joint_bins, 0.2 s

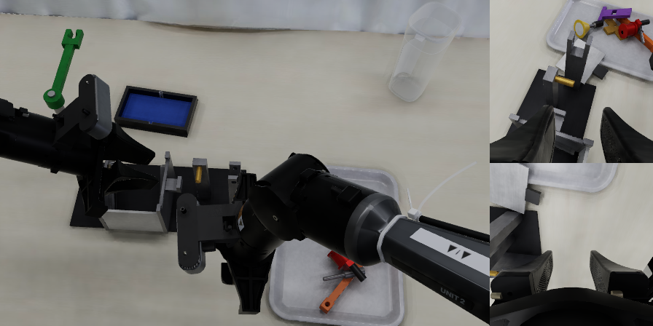R joints 36 96 -61 8 46 -50, 204 -12 126, 6 25 -97, -99 -10 -9, 44. L joints -5 93 -49 -64 55 109, 298 113 169, 16 -75 -65, -96 -28 8, 34. Camera -15 -45 743, 50 4 -86, 8 -100 0

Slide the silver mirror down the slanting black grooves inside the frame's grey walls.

136 134 122 106 135 108 100 128 128 128 128 128 128 85
